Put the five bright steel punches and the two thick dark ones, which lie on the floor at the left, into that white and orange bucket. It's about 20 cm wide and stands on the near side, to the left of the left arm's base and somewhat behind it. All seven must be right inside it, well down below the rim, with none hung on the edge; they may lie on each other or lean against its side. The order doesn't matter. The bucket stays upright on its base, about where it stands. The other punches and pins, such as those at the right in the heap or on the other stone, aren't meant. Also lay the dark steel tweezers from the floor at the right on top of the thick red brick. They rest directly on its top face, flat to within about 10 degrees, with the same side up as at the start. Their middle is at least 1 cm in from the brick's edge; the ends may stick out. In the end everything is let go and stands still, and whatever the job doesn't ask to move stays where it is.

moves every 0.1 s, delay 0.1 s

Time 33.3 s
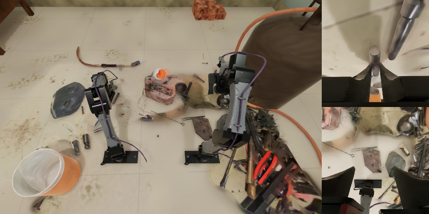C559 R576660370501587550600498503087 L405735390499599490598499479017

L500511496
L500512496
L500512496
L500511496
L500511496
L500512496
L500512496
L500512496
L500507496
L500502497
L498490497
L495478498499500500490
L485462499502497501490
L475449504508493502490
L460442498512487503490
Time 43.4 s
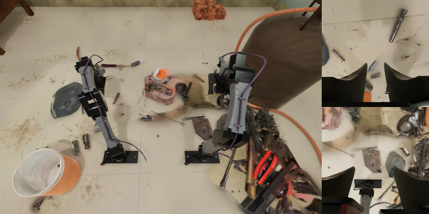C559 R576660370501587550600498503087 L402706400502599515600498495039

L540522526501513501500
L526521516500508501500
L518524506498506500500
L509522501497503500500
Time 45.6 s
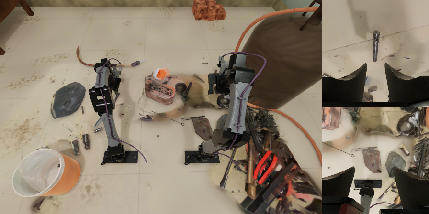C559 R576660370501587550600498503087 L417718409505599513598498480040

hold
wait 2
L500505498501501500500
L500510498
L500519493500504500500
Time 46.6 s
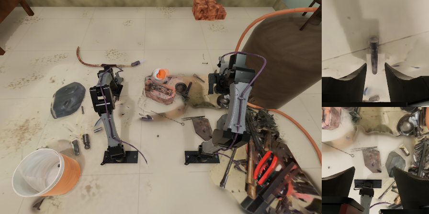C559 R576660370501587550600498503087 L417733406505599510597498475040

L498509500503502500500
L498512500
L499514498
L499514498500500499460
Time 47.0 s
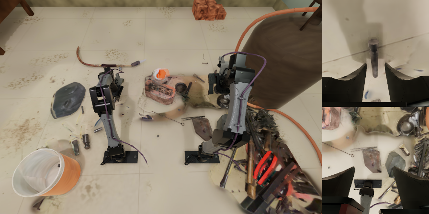C559 R576660370501587550600498503087 L417734406504599514596500473041

L499514498499500499460
L498514496498500500478
L497514495497500500487
L497514495497500500487
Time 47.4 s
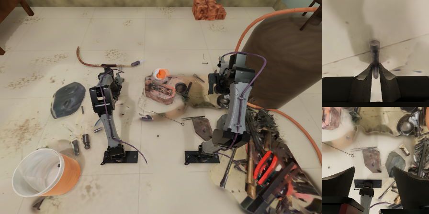C559 R576660370501587550600498503087 L418734407505599516596499472014

L497514495497500500486
L497514495497500500490
L497514495497500500490
L497514495497500500490
L497514495497500500490
L497514495497500500490
L497514495497500500490
L497514495497500500490
L497515495497500500490
L497510495497500500490
L497505496497500500490
L495493497
L494480498497499500490
L483464499500496500490
L473451505505493501490
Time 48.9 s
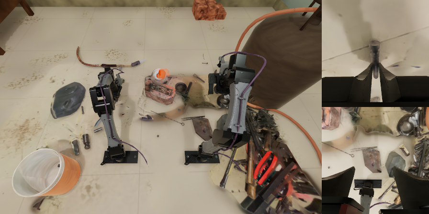C559 R576660370501587550600498503087 L418732404506599510596497472014

L457443503509488502490
L443440496511483502490
L433440484512479503490
L428435478514477504490
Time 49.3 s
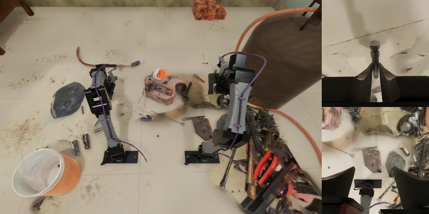C559 R576660370501587550600498503087 L407724401505599510598497483014

L429432472515476506490
L431432467515475506490
L436434461514475507490
L439436456513475507490
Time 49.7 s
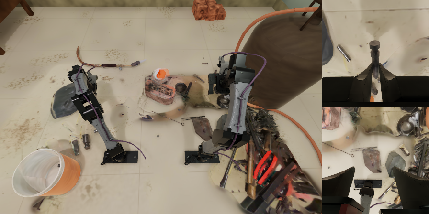C559 R576660370501587550600498503087 L384712389499599517600500507014

L444437450513474508490
L447437446513474508490
L453437441512474509490
L458438437511474509490
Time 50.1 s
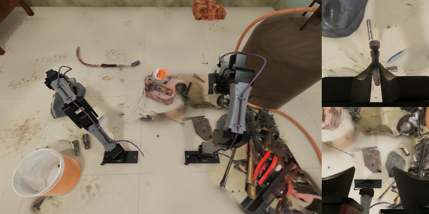C559 R576660370501587550600498503087 L366700372490597522594503533014

L463438434511474510490
L468438432511473511490
L475438429511473512490
L480438427510473513490
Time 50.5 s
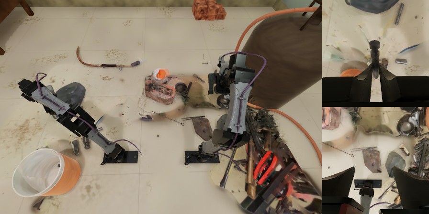C559 R576660370501587550600498503087 L354689349479595522582505557014

L488440425509473513490
L494442425508473513490
L502447424507471511490
L507452423507470510490
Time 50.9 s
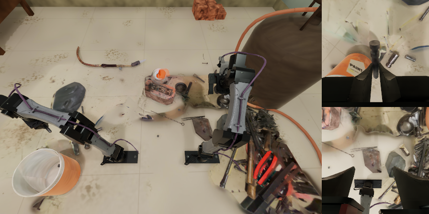C559 R576660370501587550600498503087 L349678324466592518561508579014

L514460422506468509490
L520466422506467507490
L529476426506466504490
L535486430507465502490
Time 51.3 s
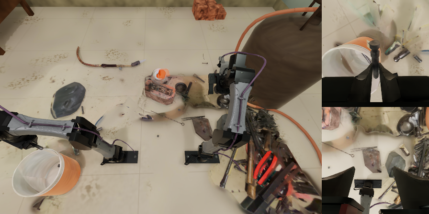C559 R576660370501587550600498503087 L352671296458591507531507595014

L535500443507469500490
L534510453507473499490
L526522470506480500490
L519530480505485501490
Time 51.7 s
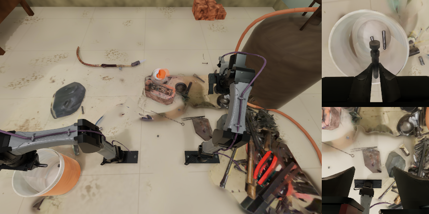C559 R576660370501587550600498503087 L362675275462592497499503600014

L514538494504491501490
L509543499503494501490
L507545502503496502490
L506544502502496503490
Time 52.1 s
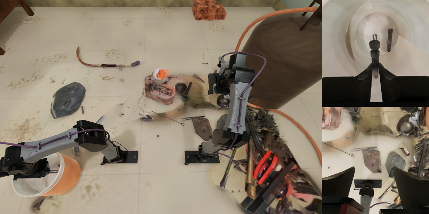C559 R576660370501587550600498503087 L365693272465594496491501600014

L506540502502496503490
L505536501502496504490
L503530501502497504490
L503525500502497504490
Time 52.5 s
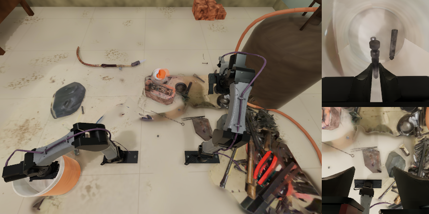C559 R576660370501587550600498503087 L366712272466594496491501600014

L501517500502497504490
L501512500502497503490
L500506499502497503490
L499503499502497503490
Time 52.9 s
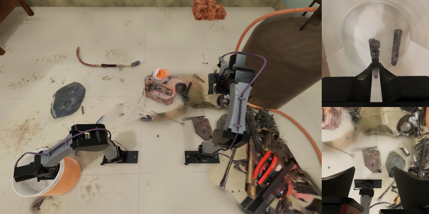C559 R576660370501587550600498503087 L367720272465593496491501600014

L498499499502497503490
L498497499502497502490
L498496499502497502490
L498495498502497502490
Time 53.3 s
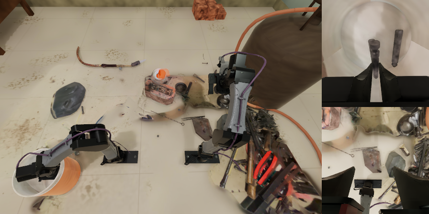C559 R576660370501587550600498503087 L367721273464593496491501600014

L498495498502497502490
L498495499502497502490
L498495499502497502490
L498495499502497502490
L498495499502497502514
L498495499502497502514
L498495498502497502512
L498495499502498502500
L497496499
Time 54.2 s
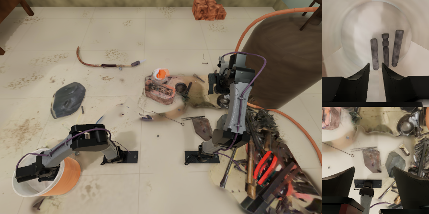C559 R576660370501587550600498503087 L367721272464593496489500599027

L497496500
L497496500
L497490499
L497484499
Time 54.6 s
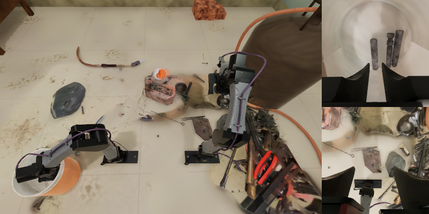C559 R576660370501587550600498503087 L367721272464593496488500599027

L495469499
L491453497499500505500
L488434496498500507500
L488422496498500508500
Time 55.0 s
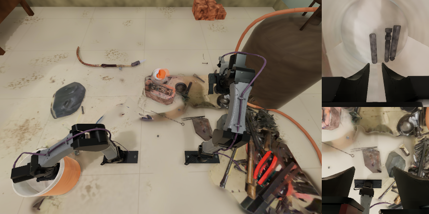C559 R576660370501587550600498503087 L369715273469595498488498599027

L486412496498500510500
L487410497498500511500
L483419504498503513500
L478431509499506514500
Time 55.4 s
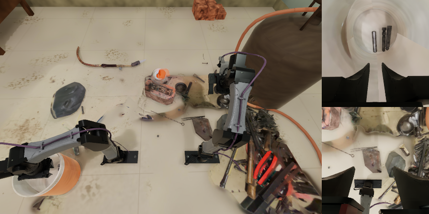C559 R576660370501587550600498503087 L367689272464593497488499599027

L471451523501513516500
L465464536502519517500
L460477554504527520500
L456483563504532524500
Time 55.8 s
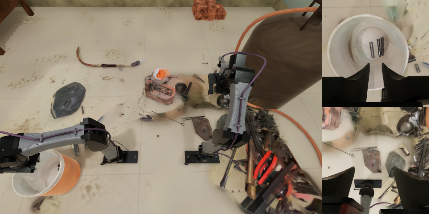C559 R576660370501587550600498503087 L357674278448586501499498600027

L463493573505534522500
L475503579505535517500
L484509582505534513500
L489513581504532510500
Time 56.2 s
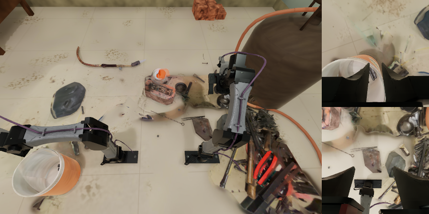C559 R576660370501587550600498503087 L342673300433570524531498595027

L497520580503529506500
L500525579502527503500
L506534577501525500505
L509540575500524499505
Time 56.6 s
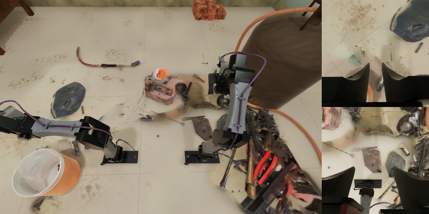C559 R576660370501587550600498503087 L338678326437563546558499581028

L516541573499523498505
L520539573499522499500
L526539571499522499500
L531540568498522499500
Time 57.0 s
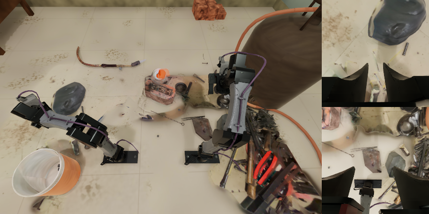C559 R576660370501587550600498503087 L342690350450563559575499566033

L535541563498520498500
L536541559498520499500
L533541548499517499505
L530541538498514499505
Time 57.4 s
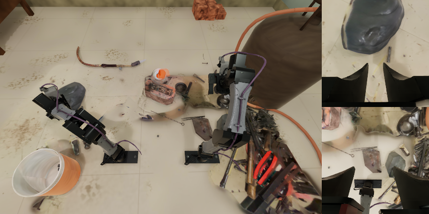C559 R576660370501587550600498503087 L351701372463563568587499548034

L524538525498510499500
L519533517498508499500
L512526509498505499500
L508520505499504500500
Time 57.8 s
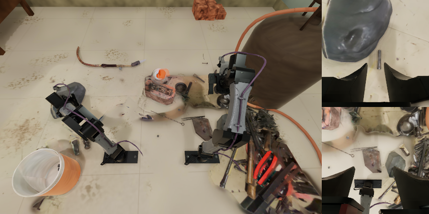C559 R576660370501587550600498503087 L357712380470563571591498541037

L507513503499504500500
L507509503499503500500
L507507503499504500500
L507506503499504500500
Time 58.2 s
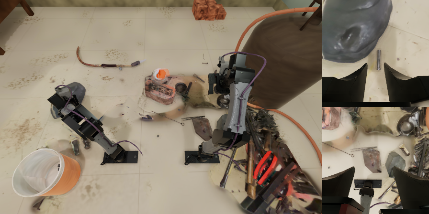C559 R576660370501587550600498503087 L357714380470564571591498540037

L506506503499503500500
L506506503499504500500
L506506503499504500500
L506506503499503500500
L506506503499503500500
L507506503499503500500
L506506503499503500500
L507506503499503500500
L506506503499503500500
L506506503499503500500
L506506503499503500500
L506506503499503500500
L506506503499503500500
L506505503499503500500
L504503503
L502501502
hold
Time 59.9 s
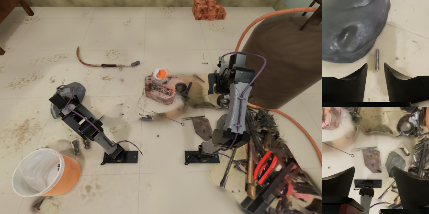C559 R576660370501587550600498503087 L359716380471564571592498539037

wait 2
L502506501
L502510500
L505524499
L507534497
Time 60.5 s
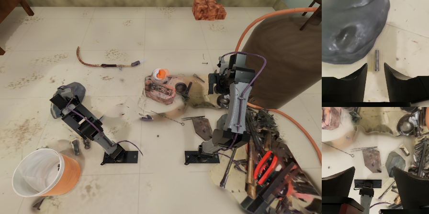C559 R576660370501587550600498503087 L359717381471563572592499538037

L508538497499501498500
L507537496
L504529498
L503524499
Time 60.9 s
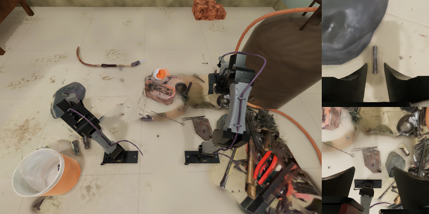C559 R576660370501587550600498503087 L360729380472564572593499537037

L502517499
L503517497
L505517495497500497463
L505517493496499497463
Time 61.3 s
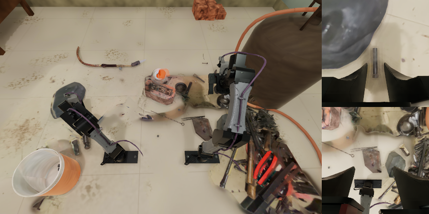C559 R576660370501587550600498503087 L360731382472561575593499536028

L504517492496498497481
L503517491495498497488
L503517490495497497488
L502517490495497497488
